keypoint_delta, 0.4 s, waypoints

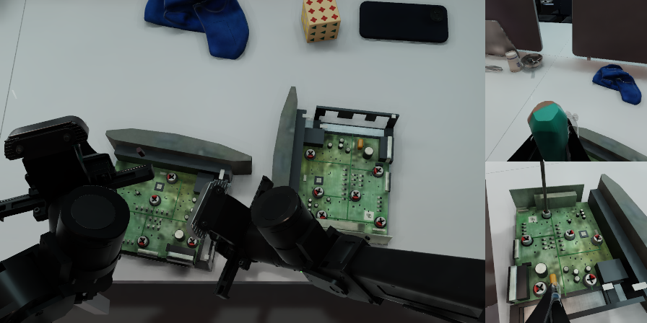R -72 784 218, -77 55 33, 39 -1 92, 0. L -213 594 270, -26 29 92, 96 1 26, 19. Camera 847, -2 93 38, 100 2 0

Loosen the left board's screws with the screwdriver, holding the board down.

R503506499505509498505509498 L522503509424503475465504476
